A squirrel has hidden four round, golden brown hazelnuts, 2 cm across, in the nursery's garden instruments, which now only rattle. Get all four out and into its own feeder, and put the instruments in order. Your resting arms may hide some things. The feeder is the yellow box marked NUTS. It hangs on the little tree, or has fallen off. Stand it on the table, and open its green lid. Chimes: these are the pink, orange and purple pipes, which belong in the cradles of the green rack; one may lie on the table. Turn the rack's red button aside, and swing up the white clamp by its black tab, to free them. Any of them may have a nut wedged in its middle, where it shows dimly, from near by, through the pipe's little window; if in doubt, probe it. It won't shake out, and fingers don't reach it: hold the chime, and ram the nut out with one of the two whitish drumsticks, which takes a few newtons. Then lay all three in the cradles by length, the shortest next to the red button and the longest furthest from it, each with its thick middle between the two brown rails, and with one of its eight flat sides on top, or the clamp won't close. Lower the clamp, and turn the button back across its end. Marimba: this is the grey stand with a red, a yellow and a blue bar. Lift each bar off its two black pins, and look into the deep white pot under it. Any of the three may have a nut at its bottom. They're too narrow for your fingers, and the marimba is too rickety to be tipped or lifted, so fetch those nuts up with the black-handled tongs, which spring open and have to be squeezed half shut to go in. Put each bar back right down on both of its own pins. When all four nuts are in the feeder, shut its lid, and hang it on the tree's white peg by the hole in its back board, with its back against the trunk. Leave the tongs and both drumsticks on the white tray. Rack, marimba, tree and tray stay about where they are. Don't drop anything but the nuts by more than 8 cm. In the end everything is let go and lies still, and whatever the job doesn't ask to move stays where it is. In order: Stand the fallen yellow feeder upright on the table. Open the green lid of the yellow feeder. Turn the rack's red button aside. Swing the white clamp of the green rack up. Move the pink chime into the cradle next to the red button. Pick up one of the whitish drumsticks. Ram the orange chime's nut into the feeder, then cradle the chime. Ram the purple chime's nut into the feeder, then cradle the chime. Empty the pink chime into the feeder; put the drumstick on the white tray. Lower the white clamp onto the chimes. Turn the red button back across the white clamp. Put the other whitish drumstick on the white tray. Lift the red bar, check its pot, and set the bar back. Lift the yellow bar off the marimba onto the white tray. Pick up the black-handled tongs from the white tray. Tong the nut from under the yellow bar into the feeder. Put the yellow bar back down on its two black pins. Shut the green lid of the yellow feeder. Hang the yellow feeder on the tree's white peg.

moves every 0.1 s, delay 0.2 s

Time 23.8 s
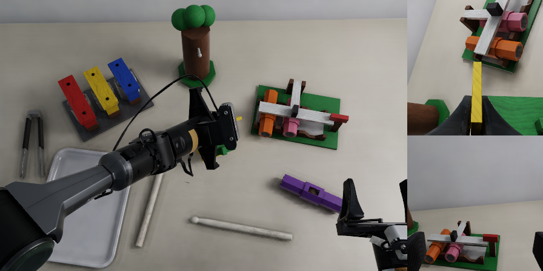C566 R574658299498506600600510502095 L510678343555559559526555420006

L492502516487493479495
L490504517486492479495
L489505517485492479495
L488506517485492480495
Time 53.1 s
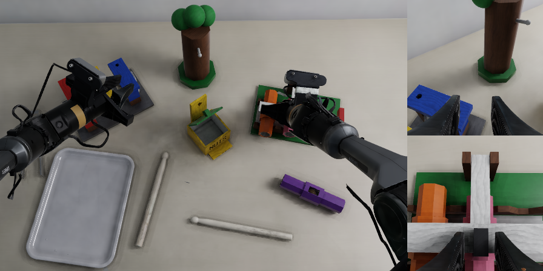C566 R553697355511583555598500480026 L456674361551544574581506442027

hold
R501500499500501500495
R501500499500501500495
R501500500500501500495
R500500499500500500495
R500500499500500499495
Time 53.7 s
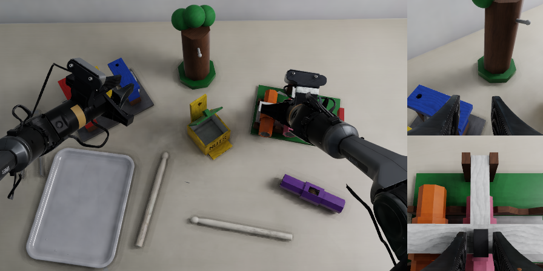C566 R553697355511583555598501480020 L456674361551544574581506442027

R500500500500500499495
R500500499500500500495
R500501499500500500495
R500501499500500500495
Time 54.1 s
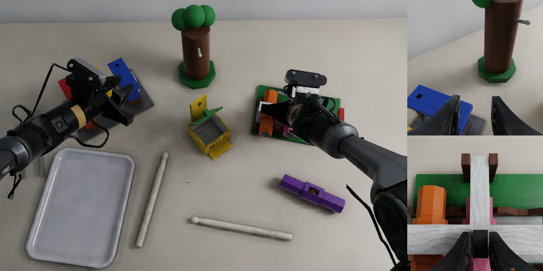C566 R553697355511583555598501480013 L456674361551544574581506442027

R500501499500500500495
R500501499499500500495
R500501499499500500495
R501492502499500500507
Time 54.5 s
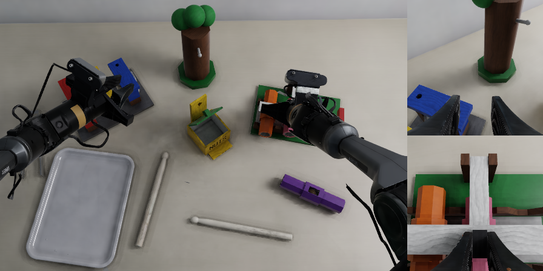C566 R553697355511583555598500479012 L456674361551544574581506442027

R501483505
R502476509
R502471513
R503467518501500501500
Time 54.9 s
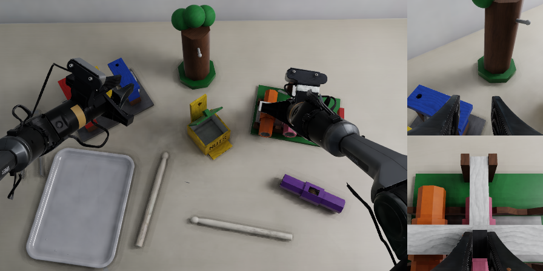C566 R553696356511585552598500479012 L456674361551544574581506442027

R504464521
R506464526502501502500
R506465529503500502500
R506469531503500501500
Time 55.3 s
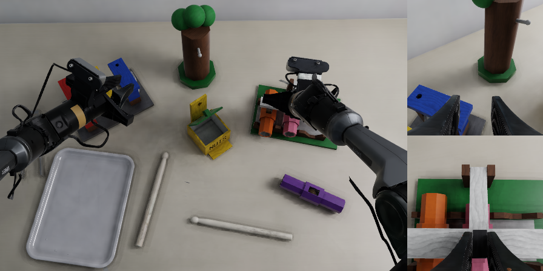C566 R554689360512587549598499479012 L456674361551544574581506442027

R506473531503500501500
R507477533503500501500
R507479534503499502500
R505484527504499502500
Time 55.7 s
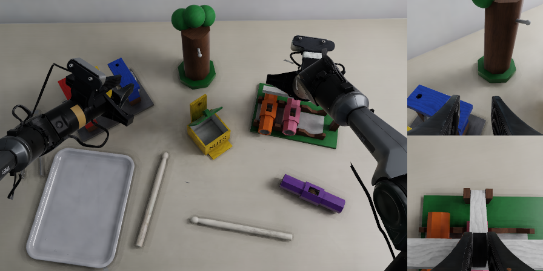C566 R555683367512587547597499478012 L456674361551544574581506442027

R504488525503498501500
R504492523503498500500
R504492525503497500500
R503494519503498500500
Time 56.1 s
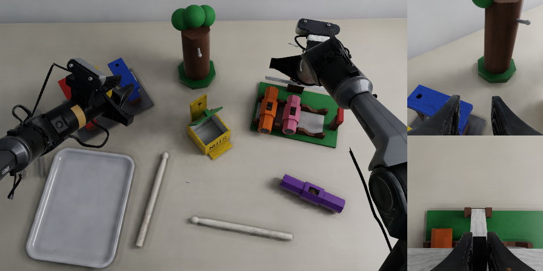C566 R557680372511588547597500477012 L456674361551544574581506442027

R502497516
R502498515
R502498517502497500500
R502499516
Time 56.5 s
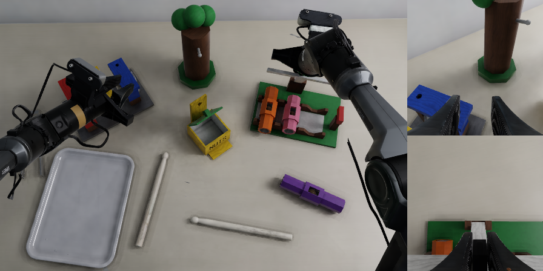C566 R558679377511587548597500477012 L456674361551544574581506442027

R501500515
R501500514
R501501512
R500501509
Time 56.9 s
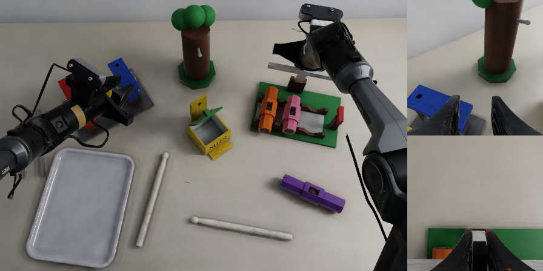C566 R558679379511587548597501477012 L456674361551544574581506442027

R500501508
R500501507
R499501507
R499501506
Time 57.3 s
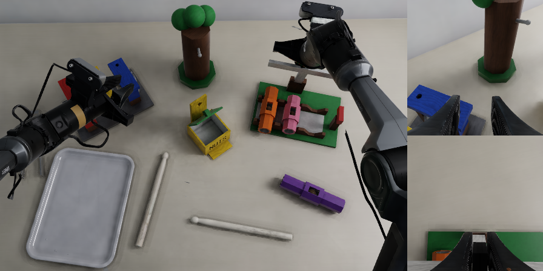C566 R558679380511587548597501477012 L456674361551544574581506442027

R499501505
R499501503
R499501502
R499501502
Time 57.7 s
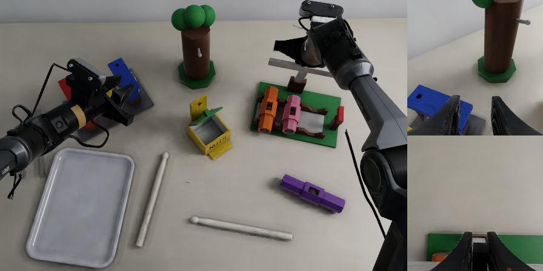C566 R559679381510587549598501479012 L456674361551544574581506442027

R499501501
hold
hold
hold
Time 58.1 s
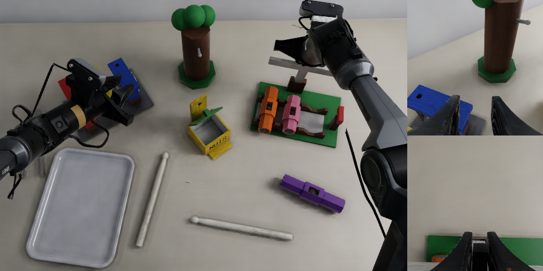C566 R559679382510586549598501479012 L456674361551544574581506442027

hold
hold
R499501499499501500516
R500501499499501500516
R501499498499502500510
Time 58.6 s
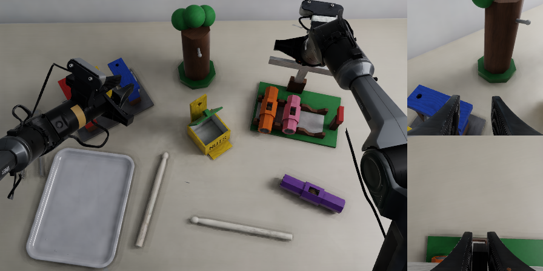C566 R559679382510586550598500480018 L456674361551544574581506442027

R501494498
R501493498
R501494497
R501496497
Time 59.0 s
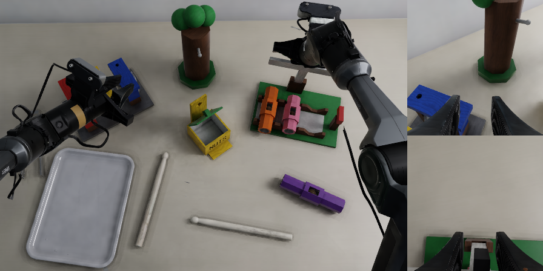C566 R559681382510587549598500480028 L456674361551544574581506442027

R499486492
R496476487
R496470483
R496469482
